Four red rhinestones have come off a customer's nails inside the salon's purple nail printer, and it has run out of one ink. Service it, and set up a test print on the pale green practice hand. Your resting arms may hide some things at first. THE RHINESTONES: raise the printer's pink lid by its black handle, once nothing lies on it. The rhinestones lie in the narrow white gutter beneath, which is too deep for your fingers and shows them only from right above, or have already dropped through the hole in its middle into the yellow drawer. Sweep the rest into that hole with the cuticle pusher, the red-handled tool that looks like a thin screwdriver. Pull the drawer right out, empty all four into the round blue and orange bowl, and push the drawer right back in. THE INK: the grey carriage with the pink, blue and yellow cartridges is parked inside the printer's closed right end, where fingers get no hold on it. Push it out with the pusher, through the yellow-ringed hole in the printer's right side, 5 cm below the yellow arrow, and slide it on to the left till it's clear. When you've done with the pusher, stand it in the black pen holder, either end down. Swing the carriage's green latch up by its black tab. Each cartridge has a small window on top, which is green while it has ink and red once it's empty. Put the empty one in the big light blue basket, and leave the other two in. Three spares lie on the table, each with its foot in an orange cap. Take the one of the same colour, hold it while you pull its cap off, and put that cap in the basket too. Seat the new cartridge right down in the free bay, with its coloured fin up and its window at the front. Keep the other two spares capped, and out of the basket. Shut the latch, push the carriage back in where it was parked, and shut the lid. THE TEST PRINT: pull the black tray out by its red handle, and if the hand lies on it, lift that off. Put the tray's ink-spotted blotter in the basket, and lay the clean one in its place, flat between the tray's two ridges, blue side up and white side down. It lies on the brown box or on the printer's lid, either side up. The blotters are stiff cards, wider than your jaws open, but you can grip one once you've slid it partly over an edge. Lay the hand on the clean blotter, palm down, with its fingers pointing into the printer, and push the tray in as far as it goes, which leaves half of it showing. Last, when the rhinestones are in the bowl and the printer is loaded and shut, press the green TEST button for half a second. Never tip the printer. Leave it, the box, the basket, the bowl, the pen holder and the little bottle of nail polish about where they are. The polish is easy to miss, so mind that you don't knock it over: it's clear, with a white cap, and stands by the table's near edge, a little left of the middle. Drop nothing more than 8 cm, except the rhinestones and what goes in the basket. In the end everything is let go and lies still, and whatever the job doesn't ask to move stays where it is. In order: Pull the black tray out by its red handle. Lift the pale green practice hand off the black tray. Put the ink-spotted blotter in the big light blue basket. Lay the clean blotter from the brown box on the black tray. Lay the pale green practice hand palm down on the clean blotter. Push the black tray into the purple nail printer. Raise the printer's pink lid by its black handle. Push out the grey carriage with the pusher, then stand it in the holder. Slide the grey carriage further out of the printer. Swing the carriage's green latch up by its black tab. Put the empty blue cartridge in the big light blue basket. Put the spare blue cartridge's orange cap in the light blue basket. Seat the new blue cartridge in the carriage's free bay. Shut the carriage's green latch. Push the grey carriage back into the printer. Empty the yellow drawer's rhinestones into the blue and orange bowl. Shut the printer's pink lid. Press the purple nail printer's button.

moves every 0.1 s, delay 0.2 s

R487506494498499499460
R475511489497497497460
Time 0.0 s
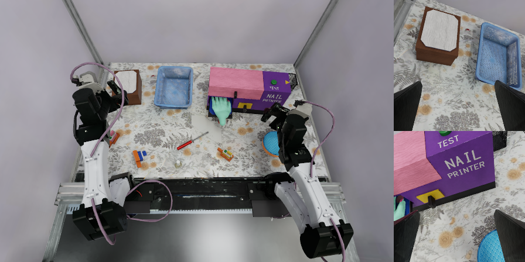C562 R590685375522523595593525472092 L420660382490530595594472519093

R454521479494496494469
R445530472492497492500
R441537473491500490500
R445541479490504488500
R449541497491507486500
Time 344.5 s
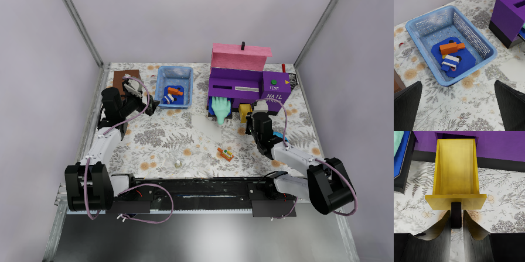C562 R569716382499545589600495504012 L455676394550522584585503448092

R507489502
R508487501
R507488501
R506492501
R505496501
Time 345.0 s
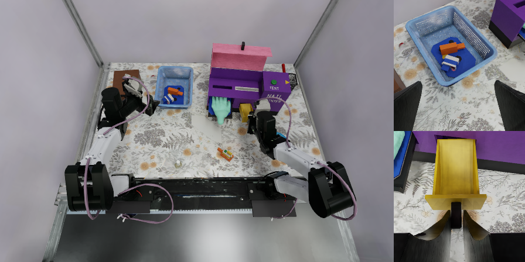C562 R570714382496545589600497506012 L455676394550522584585503448092

R505496501
R505496501
R505496501
R504496501
R504496501
R504496501
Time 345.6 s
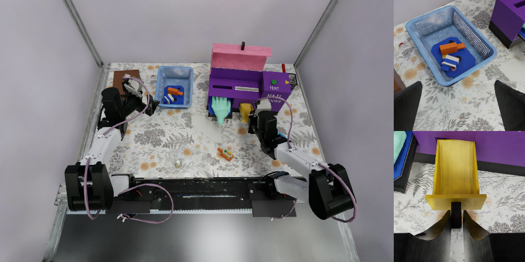C562 R570714382495545589600497507012 L455676394550522584585503448092

R504496501
R504496501
R504496501
R504496501
R505499502503504500490
R505502502505507501490
R505499504509509502490
R505496506512512503490
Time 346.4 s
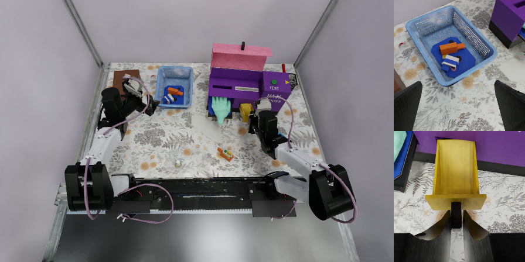C562 R570714382494546589600496508012 L455676394550522584585503448092

R505497506514514502490
R504498507515515502490
R504498507517515502490
R504497507518515503490
R503500505516514503490
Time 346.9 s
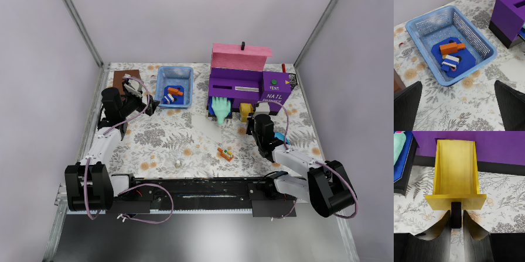C562 R569715383499540592600497502012 L455676394550522584585503448092

R502502504515513503490
R502504504512511501490
R502505503509509500490
R503503500507506500490
R503500500505505501490
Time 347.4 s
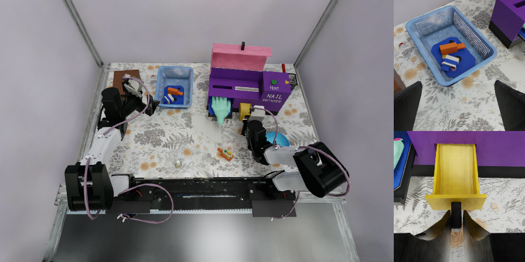C562 R567718385508528596600496493012 L455676394550522584585503448092

R504498501504504501490
R503497503504503501490
R503496505504503501490
R501498503503502501490
R500500500501501500490
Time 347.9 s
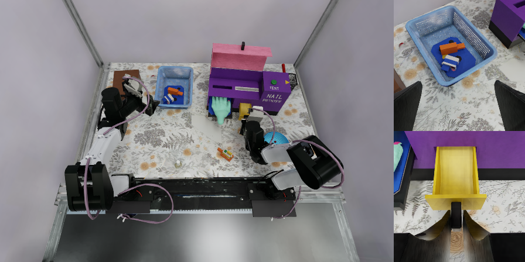C562 R567719386510526596600496491012 L455676394550522584585503448092

hold
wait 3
R498499508503500501490
R497498517504499501490
R498498526504499501490
R499498530503498501490
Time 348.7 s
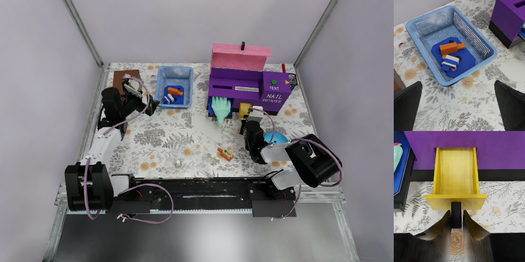C562 R567719387510525596599496490012 L455676394550522584585503448092

R500499531501498501490
R501500530
R500500521
R500502517499498500490
R500504514
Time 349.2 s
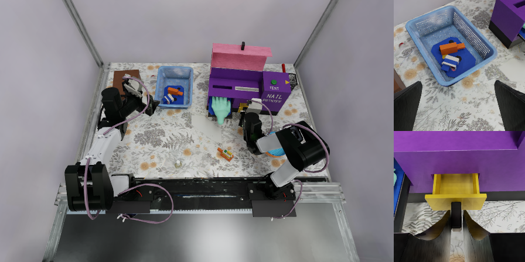C562 R567719399512524596599496489012 L455676394550522584585503448092

R500504512
R500504511
R500504508
R500504508
R500503508499499501490
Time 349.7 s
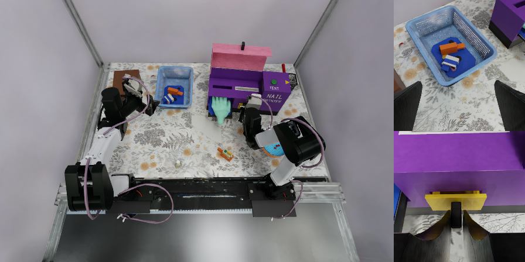C562 R568719404512523597599496489012 L455676394550522584585503448092

R500502506
R499502506
R499502506
R499501503
R499501500
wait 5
R500501500499498500534
R499501500499498500534
R499502500499498500531
R498506497497498500500
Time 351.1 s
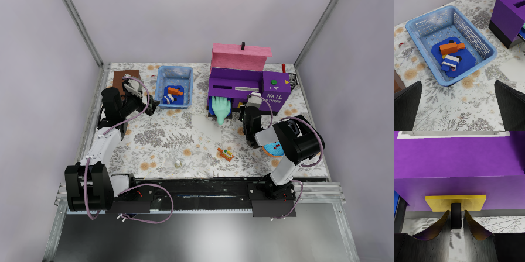C562 R568718405512523597599496488028 L455676394550522584585503448092

R497508496497497500500
R497507496497497500500
R497507496497497500500
R500512480493499499500
R502517463488501498500
R499501457488501498500
R493491454486499497500
R488471467486497497500
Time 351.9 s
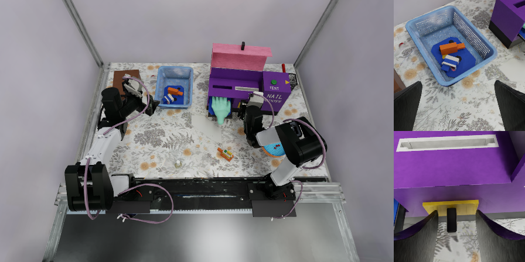C562 R569714404515521597599497485045 L455676394550522584585503448092

R487460479484497497500
R485452492483497497500
R482454496481496496500
R482470503476495494500
R481481511472494493500
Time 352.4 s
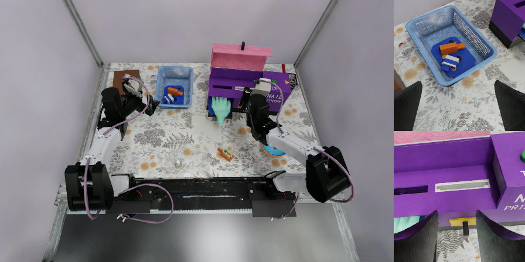C562 R564682401515515598599503485045 L455676394550522584585503448092

R482487523471494494500
R482492530470494494500
R482490536474494496500
R481485540478494498500
R485501539481493497500
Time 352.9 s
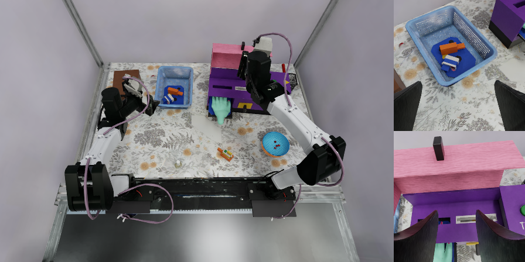C562 R557653415514524596599501485045 L455676394550522584585503448092

R490519537482493496500
R495541529482494495500
R495547526483494496500
R493545520486493497500
R492537517489493498500
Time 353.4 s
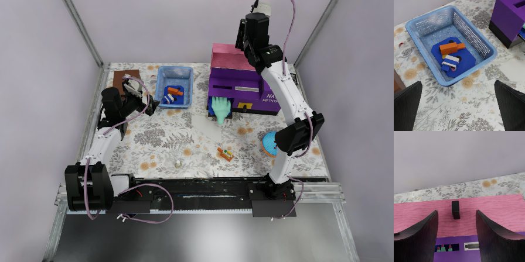C562 R555642434515528595599500484045 L455676394550522584585503448092

R493532513490493499500
R492529512491494499500
R492528507491494499500
R491529502490494499500
R492528496489494499500
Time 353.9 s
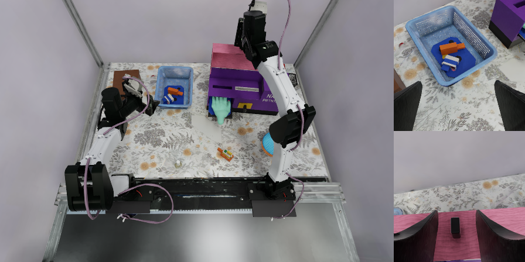C562 R555646442515530594599499485045 L455676394550522584585503448092

R493526491489494499500
R494526491489494499500
R493527492489494499500
R493527492489494499500
R494527492489494499500
R494527492489494499500
R494527492489494499500
R494527492489495498500
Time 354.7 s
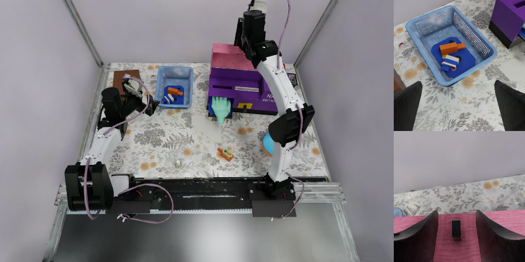C562 R555647442514530594599499486045 L455676394550522584585503448092

R493527492489495498500
R493527492489495498500
R493526492489495499500
R493526492490495499500
R493526492490495499500
R493525492490495499500
R493525492490495499500
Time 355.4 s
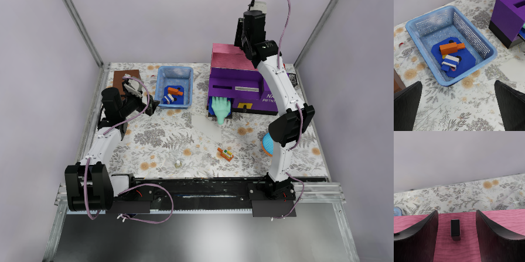C562 R555647442514531594599498486045 L455676394550522584585503448092

R493525492490495499500
R493525492490495499500
R493525492490495499500
R494524493490495499500
R495521494492496499500
R497514496495497499500
R498510498497498499500
R499507498
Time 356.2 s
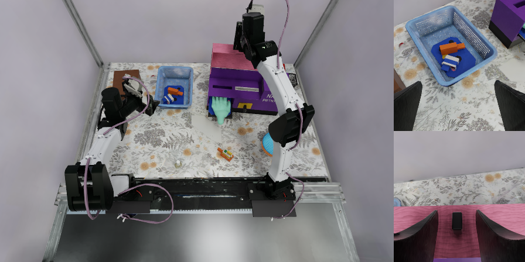C562 R554651440511536592599497489045 L455676394550522584585503448092

R499503498
R499502498
R499501498
R499500498
hold
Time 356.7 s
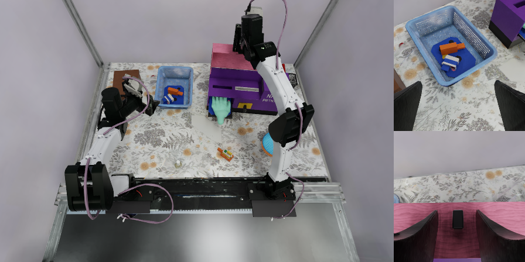C562 R554653440510538592599496490045 L455676394550522584585503448092

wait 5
R500498499
R501498499
R501497499
R501497499
R500497499500500501494
R500497499500500501494
R500497498500500501488
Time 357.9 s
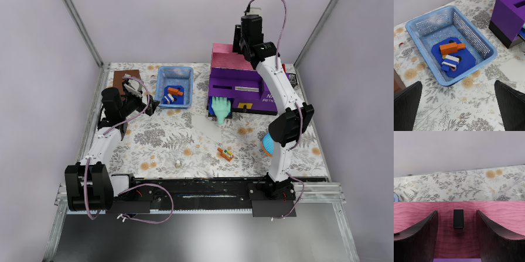C562 R554654440510539592599495491044 L455676394550522584585503448092

R501497498500501500488
R501497498500501500488
R501497499500501500488
R502497499500501500488
R502497499500501500488
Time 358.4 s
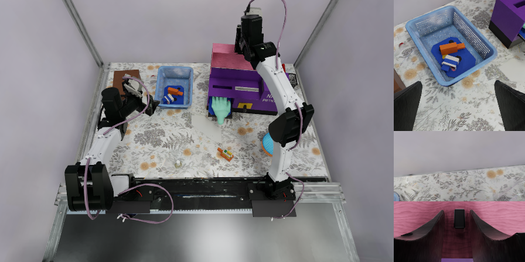C562 R553654440509539592600496492027 L455676394550522584585503448092

R502497499500501500489
R501497499500501500491
R500497499500501501493
R500497499500500501493
R500497499500500500495
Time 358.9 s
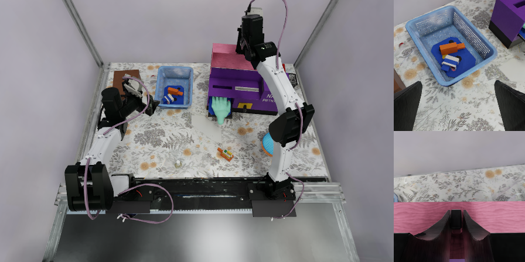C562 R554654440510539591599496491012 L455676394550522584585503448092

R500497499500500500504
R498493488505502502500
R497489477509504503500
R496494464510504503500
R495499456509504502500
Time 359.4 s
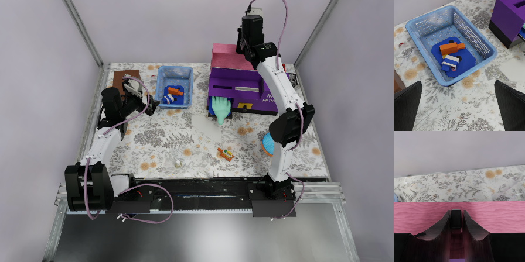C562 R554654439510538592599496491012 L455676394550522584585503448092

R496506457508504503500
R496510459508504503500
R496514464509503503500
R497518466509503503500
R497522470509503503500
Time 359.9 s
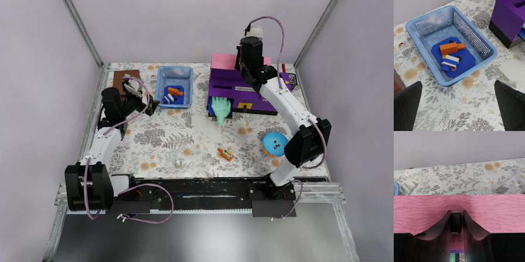C562 R553659423510531594599496490012 L455676394550522584585503448092

R497524473509503503500
R498527477509503503500
R498530480508503502500
R498534484508503502500
R499538488507503502500
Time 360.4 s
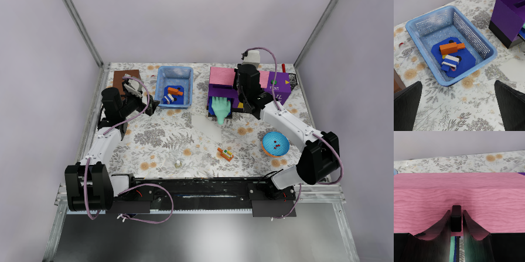C562 R552671411509524597600497491012 L455676394550522584585503448092

R499547491504503501500
R500555495502503500500
R501552498500503499500
R501551501498503499500
R503545502497503499500
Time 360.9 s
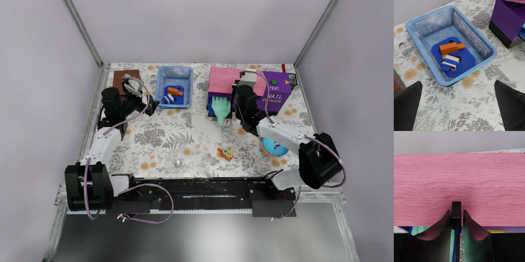C562 R552683407509515598600498491012 L455676394550522584585503448092

R504539502497503499500
R503536501497503499500
R503537501496502499500
R503537500496502499500
R503536499496502499500
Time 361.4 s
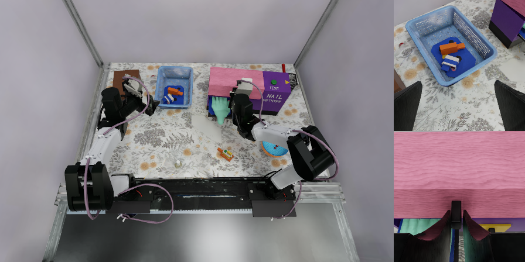C562 R552693407510514598599496490012 L455676394550522584585503448092

R502532498495501499500
R502531497494501499500
R501522498493500499500
R499514499492499500500
R499509499492500500500
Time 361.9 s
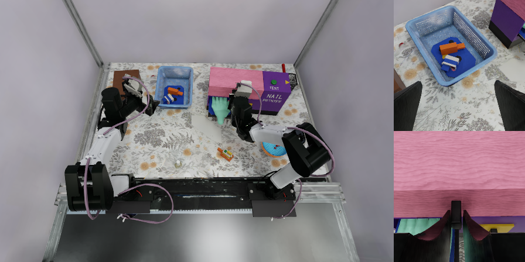C562 R552695407511511599599497489012 L455676394550522584585503448092

R500505499492500500500
R500505499494500500500
R500506499495500500500
R500507500496500500500
R500507500496500500500
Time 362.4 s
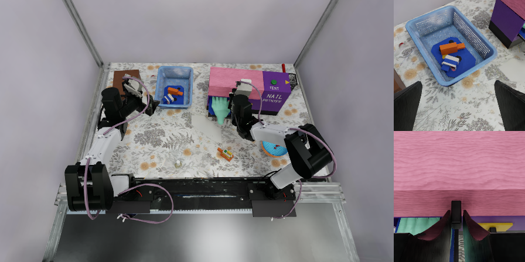C562 R552695407511515598599496490012 L455676394550522584585503448092

R500507500496500500500
R500507500496500500500
R500507500496500500500
R500507500496500500500
R500507500497500500500
R500507500497500500500
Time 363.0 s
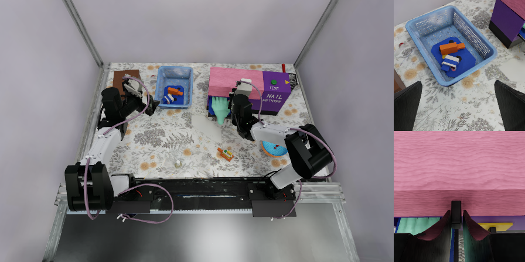C562 R552695407511515598599496490012 L455676394550522584585503448092

R500507500497500500500
R500507500
R500507500
R500507500497500500521
R500507500497500500521
R500506500498500500517
hold
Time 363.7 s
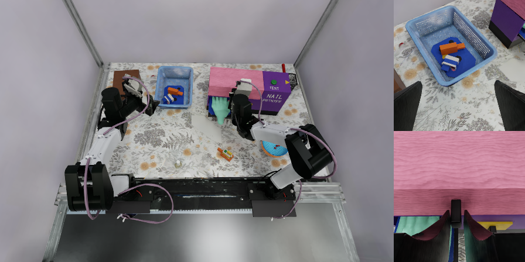C562 R552696407511517598599496490023 L455676394550522584585503448092

R499497503
R499496503
R499496503
R501495488501501500500
R502494472499501499500
R505484464495498499500
R508475461492495499500
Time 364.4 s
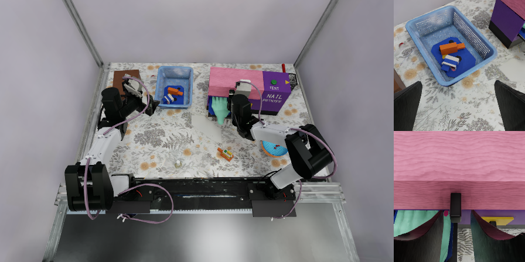C562 R552698405510520597599495491032 L455676394550522584585503448092

R529464477487495499500
R545460492482495498500
R558461508477496498500
R559469513474495497500
R551488515470491497500
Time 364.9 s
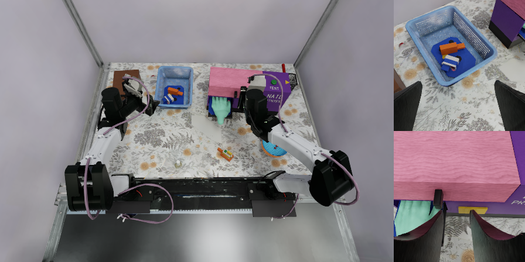C562 R562681398508528596600497493032 L455676394550522584585503448092

R545502519468490497500
R541510526470490498500
R539508532474491499500
R529511532479492500500
R521514530484493500500
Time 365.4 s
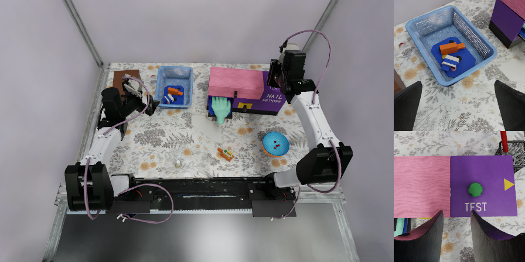C562 R588669409510553584599495491032 L455676394550522584585503448092

R508522520487493500500
R500524514490494499500
R497516508494495499500
R497506506498496498500
R498500504500498499500
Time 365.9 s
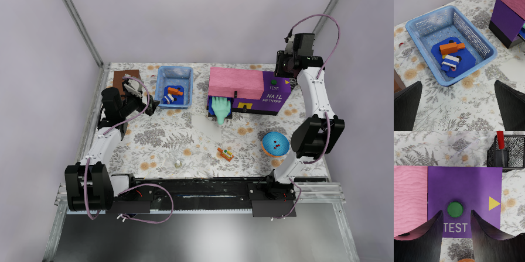C562 R596675418507569572600495495032 L455676394550522584585503448092

R498499502500499500500
R497499503
R498499504
R498497505
R498497506
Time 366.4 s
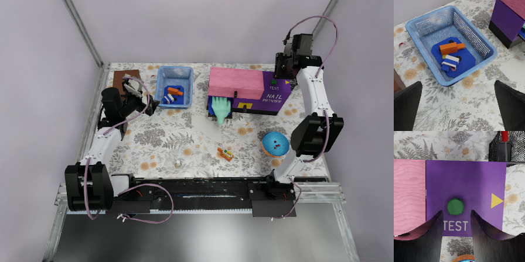C562 R596677417506571570600495496032 L455676394550522584585503448092

R498497506
R498497507
R498497507
R498496507
R498496507
R498497507
R498497507
R498497507
R498497507
R498497507
R498497507
R498497507502499500468
R498497506502499500468
R498498506502499500480
R498500505
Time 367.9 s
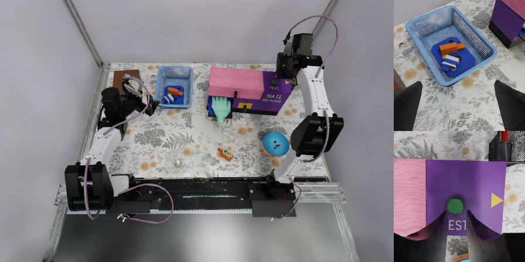C562 R596677417506571570600495496010 L455676394550522584585503448092

R498501505
R498501505
R498506506
R497512508
R497517510
R496522511
R496524511
R495525512
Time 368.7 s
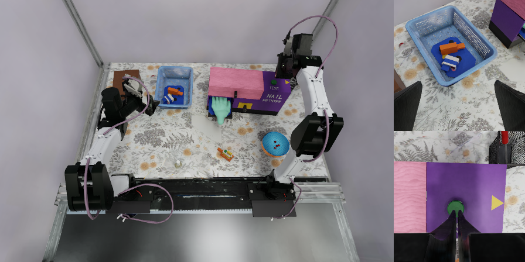C562 R596678418506571570600495496000 L455676394550522584585503448092

R495527507498499500500
R495528502496499500500
R495528498493499500500
R495530494492499501500
R495533491490499501500
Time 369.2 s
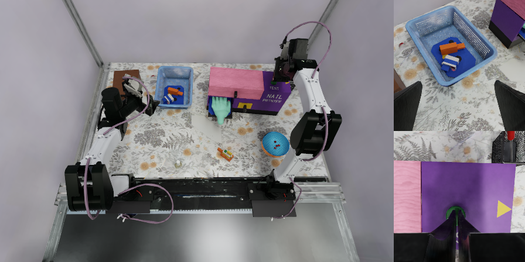C562 R596684419506572569600495496000 L455676394550522584585503448092

R495537488488499501500
R495530491490499501500
R495525494493499500500
R495519500498499500500
R495514505504499500500
R495514505504499500500
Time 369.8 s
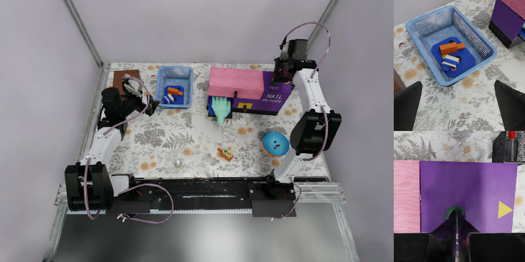C562 R596685419506573569600495496000 L455676394550522584585503448092

R495515502
R495515500
R495516498
R495516497497499500500
R495515496496499500500
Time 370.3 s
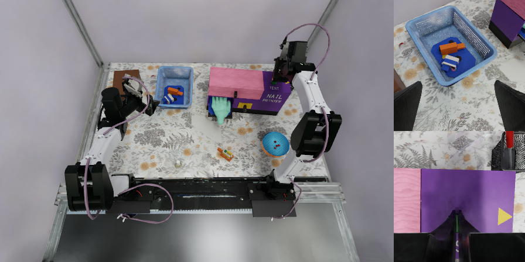C562 R596685421506568573600495496000 L455676394550522584585503448092

R495516494495499500500
R495516492494499500500
R495516492494499500500
R496516492494499500500
R495516492494499500500
R495516492494499500500
R495516492494499500500
R497501494494499500500
R499485496494499500500
R499481494489499501500
R500481491484499501500
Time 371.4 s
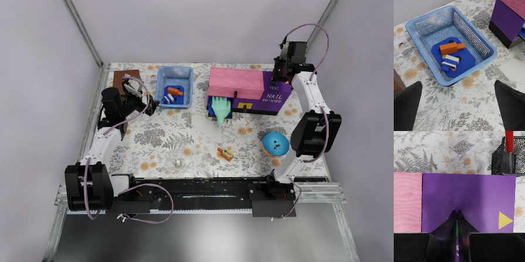C562 R596684422506567574600495496000 L455676394550522584585503448092

R499488487481499501500
R500498482478500501500
R499505480481500501500
R499509481486500500500
R500510484491499500500
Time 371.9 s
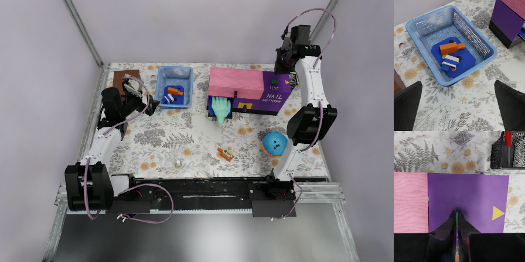C562 R595678422505578563600496497000 L455676394550522584585503448092

R500505491496499499500
R501503496
R501502497
R501499498
R501497499
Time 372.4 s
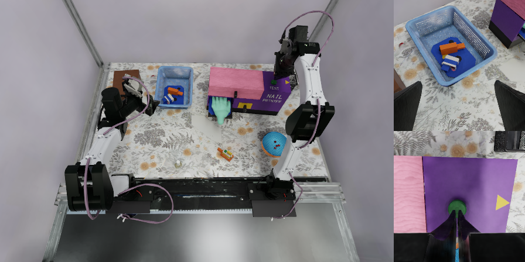C562 R595681418505584554600496497000 L455676394550522584585503448092

R501496500
R501496500
R501496500
R501496500
R501496500
R501496500
R501496500
R501496500
R501496500
R501496500
R501496500
R501496500
R501496500
